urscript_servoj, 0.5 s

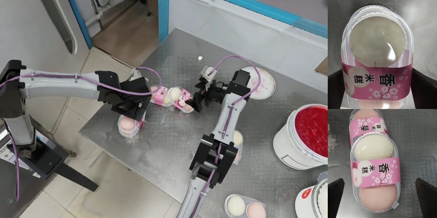R joints 8 153 144 -62 -71 -72, 524 -90 113, -2 95 -31, 100 3 3, 87. L joints -42 111 88 -52 -20 -48, 321 69 89, 40 10 -91, 17 -99 -3, 74. Camera 63 -255 823, 41 27 -87, 55 -83 0
servoj([0.1314, 2.6731, 2.5188, -1.0860, -1.2382, -1.2531]) # right
rq_move(0) # right
servoj([-0.7246, 1.9420, 1.5290, -0.9103, -0.3445, -0.8417]) # left
rq_move(38) # left

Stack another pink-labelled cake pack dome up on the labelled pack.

servoj([0.1313, 2.6711, 2.5136, -1.0783, -1.2350, -1.2543]) # right
servoj([-0.7066, 1.9027, 1.4606, -0.8542, -0.3187, -0.8196]) # left
rq_move(56) # left
